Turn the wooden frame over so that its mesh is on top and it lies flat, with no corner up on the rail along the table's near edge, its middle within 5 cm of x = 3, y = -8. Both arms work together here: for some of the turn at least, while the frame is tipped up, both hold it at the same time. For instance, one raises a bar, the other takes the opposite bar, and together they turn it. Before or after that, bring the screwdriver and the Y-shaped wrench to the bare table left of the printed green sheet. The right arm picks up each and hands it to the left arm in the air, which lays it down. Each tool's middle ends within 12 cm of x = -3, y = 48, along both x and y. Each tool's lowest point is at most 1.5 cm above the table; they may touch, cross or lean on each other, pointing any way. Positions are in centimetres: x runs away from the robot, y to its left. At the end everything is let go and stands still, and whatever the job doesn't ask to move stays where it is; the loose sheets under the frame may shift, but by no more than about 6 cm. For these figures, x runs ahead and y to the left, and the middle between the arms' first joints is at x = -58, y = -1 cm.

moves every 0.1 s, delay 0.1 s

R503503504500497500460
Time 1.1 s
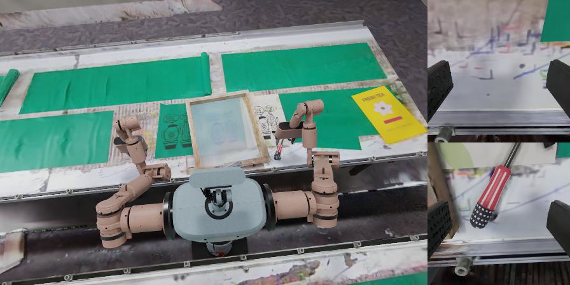C562 R598809409501600500600499505082e621774366 L386811393498600502600502509082e414777350

R506505507501494500460 L502498501
R511510520502490501479 L502498501
R516515532502485501490e523486502
R522519530502482500495e527486499
R527520526502480500500
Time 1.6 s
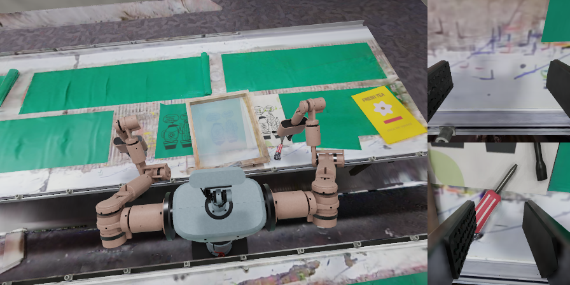C562 R604815421499600503596500528038e627772365 L386810393498600502600502509082e414777350

R525519520502482501500
R521516515502485501500
R515511511502490500500
R510508508501493500500
R504504504500496500500
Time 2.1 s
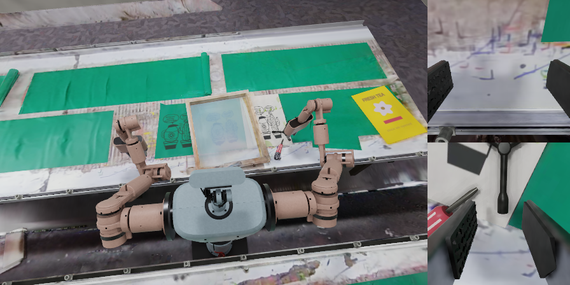C562 R613823429496600506586500551037e634769364 L386811393498600502600502509082e414777350

hold
hold
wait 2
R500503500
R500506500500501500500
R499512500
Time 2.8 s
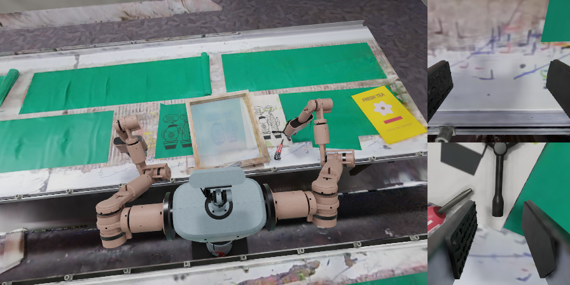C562 R614824430496600506586500551037e634769363 L386811393498600502600502509082e414777350

R499518500500502500500
R499519499500503500500
R499519499
R499515499
R500511499
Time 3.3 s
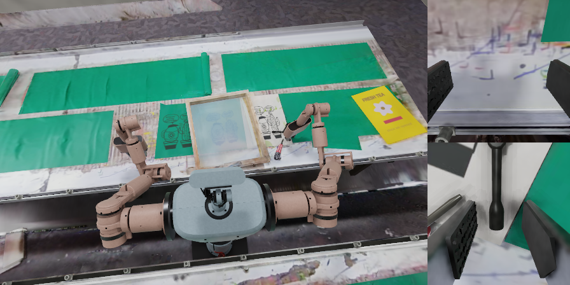C562 R614833430497600506588500548037e634772361 L386811393498600502600502509082e414777350

R500507499
R500504499
hold
hold
hold
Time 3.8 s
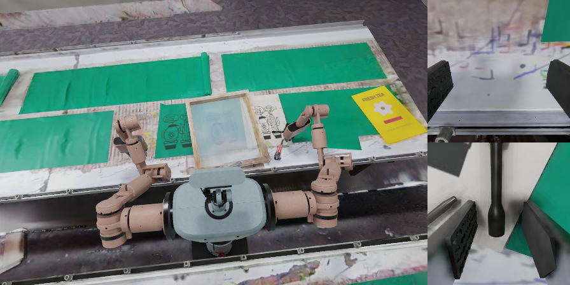C562 R614834430497600506588500548037e633773360 L386811393498600502600502509082e414777350

hold
R499500500500501500463
R500500500500501500463
R500500500500500500489
R500500500500500500495
R500500500500500500495
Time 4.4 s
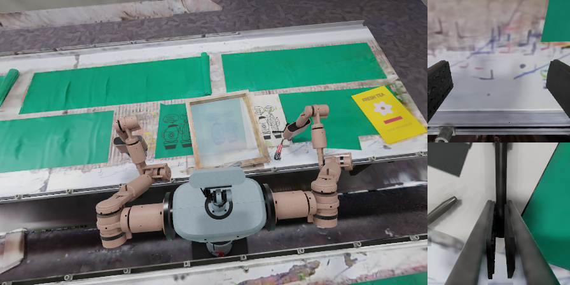C562 R614835430497600506588500548006e633773361 L386811393498600502600502509082e414777350

R500500500500500500495
R500493500 L505499502501502500460
R500485500 L510498504501504500460
R500470501 L518497511502506500479
R499458501 L523496518503508499490
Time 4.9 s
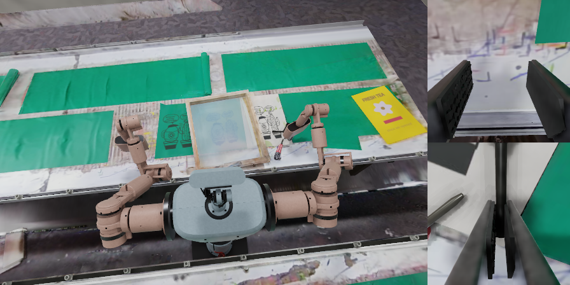C562 R613829429497600505587500549006e633771363 L390809395498600504600502504040e416777351

R490455502501499501495 L530493524503510499495
R481456501501497501495 L534492527504512499500
R466468500501494502495 L540491527505514499500e507494504
R453480500501492503495 L543491526505515499500e505495504
R442491499501491503495 L544491521505516500500
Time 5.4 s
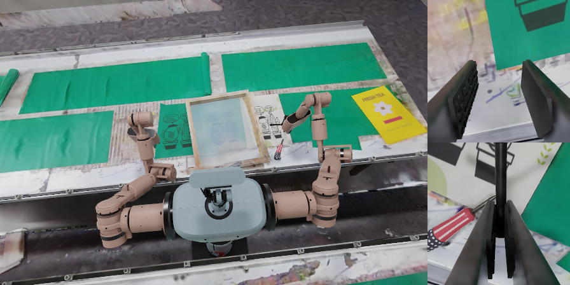C562 R601811429494600506584502554006e628765370 L409806408502599512598500481036e422774352

R436497499501490503495 L545490515505515499500
R434499498501489503495 L546490512505515499500e506498501
R434498497501489504495 L546491512505515499500e499499502
R434498497501489504495 L545491510505516500500
R433498497501489503495 L545491509505515499500
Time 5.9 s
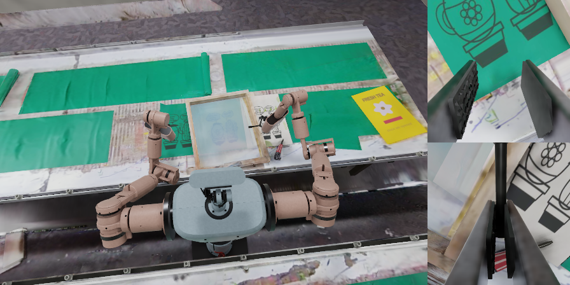C562 R567810428487599506572506569006e609766374 L433800415508598520589502454036e426772353

R433498497501489503495 L546491507505515499500e498496505
R433498497501489504495 L546491506505516499500e497495506
R434498497500490504495 L545491506505516500500
R434498497500490504495 L545490506505515500500
R433497497501489504495 L542491506504514499500e498490509
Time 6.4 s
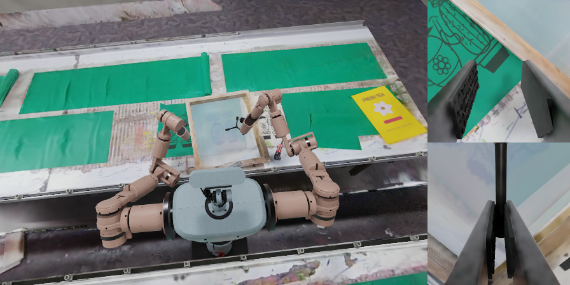C562 R533809428480598503558509581006e588762377 L458796418516596525573506431036e427769355

R433497496501489503495 L538492507504513499500e496489510
R441497496501491503495 L531493507504511500500
R449497497501492503495 L527494506503509500500
R464498498501494502495 L520495505502506500500e492490509
R476498499500496501495 L515496504502505500500e486490510
